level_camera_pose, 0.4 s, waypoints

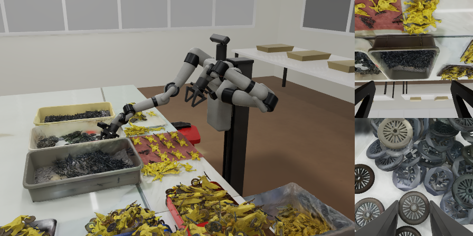R -435 811 1774, -49 73 -47, -75 -7 66, 37. L 63 488 1567, -52 83 -20, 33 -2 -94, 89. Camera 825, 0 34 94, 100 0 0
R391703694451573453425493566037 L516622642448583480533498406089

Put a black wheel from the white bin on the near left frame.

R390678693452574452425493566032
